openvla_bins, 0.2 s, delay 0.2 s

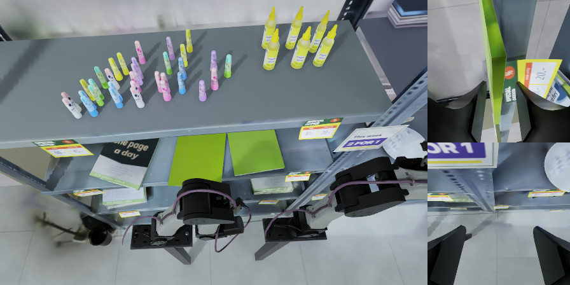R 555 86 761, -2 -43 90, 100 -6 0, 87. L -35 165 975, 0 -76 65, 2 65 76, 37. Camera 931, -1 -50 -87

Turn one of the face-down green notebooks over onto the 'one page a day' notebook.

128 128 128 128 128 128 255 129 126 128 127 128 129 83
